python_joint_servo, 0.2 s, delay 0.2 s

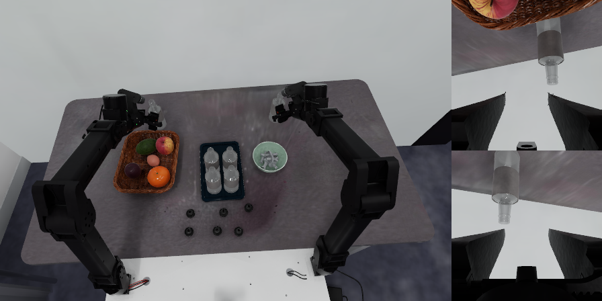R joints 0 100 77 -15 -13 -13, 507 -268 190, 74 26 -62, -33 94 0, 54. L joints -4 105 84 -17 14 12, 518 210 191, 71 -33 -62, 43 90 1, 55. Camera -93 -15 920, 51 -3 -86, -9 -100 -1
right.servo_j([-0.009, 1.740, 1.350, -0.263, -0.230, -0.232])
right.gripper.move(0.054)
left.servo_j([-0.076, 1.836, 1.463, -0.299, 0.251, 0.215])
left.gripper.move(0.055)

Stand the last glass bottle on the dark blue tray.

right.servo_j([-0.045, 1.829, 1.439, -0.249, -0.222, -0.217])
right.gripper.move(0.055)
left.servo_j([-0.035, 1.922, 1.561, -0.304, 0.229, 0.196])
